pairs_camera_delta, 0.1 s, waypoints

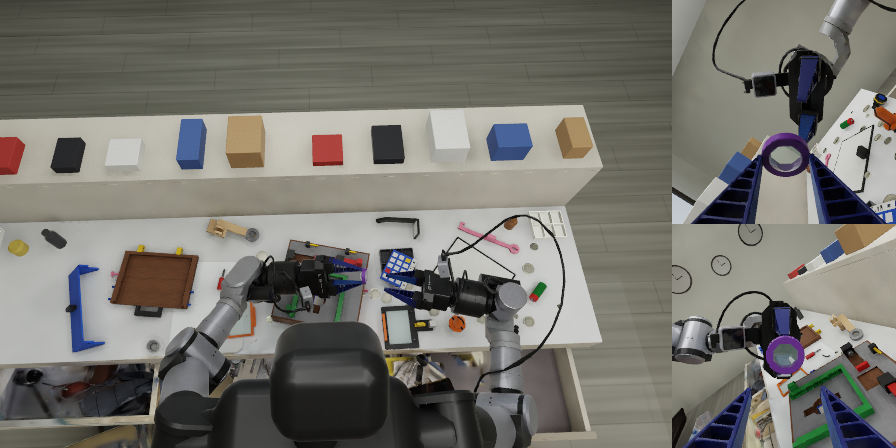R 132 145 1152, -97 -23 7, 18 -52 84, 55. L 58 132 1157, 98 -1 -21, 12 85 51, 39. Camera 1341, 1 -42 -91

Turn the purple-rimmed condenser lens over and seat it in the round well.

R: position x=+0 y=+0 z=+0 rotation rx=-0.2 ry=-0.2 rz=+0.2 grip=+1 | L: position x=+2 y=+2 z=+1 rotation rx=+0.0 ry=-1.1 rz=+0.2 grip=-39
